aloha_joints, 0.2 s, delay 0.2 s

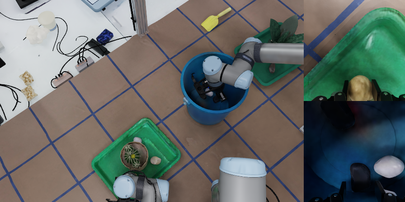R joints 114 -63 97 -113 -96 -52, 473 -50 49, -14 -17 -97, 97 -24 -10, 48. L joints -45 -94 -137 -38 77 -94, 406 510 39, 16 -14 -98, 66 75 0, 38. Camera 158 520 1454, 32 -20 -93, -61 -79 -4
[-0.780, -1.643, -2.383, -0.661, 1.342, -1.637, 0.43, 1.989, -1.102, 1.699, -1.972, -1.683, -0.903, 0.54]

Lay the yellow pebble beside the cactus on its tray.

[-0.779, -1.672, -2.394, -0.620, 1.342, -1.636, 0.00, 1.988, -1.083, 1.719, -2.010, -1.682, -0.897, 0.53]
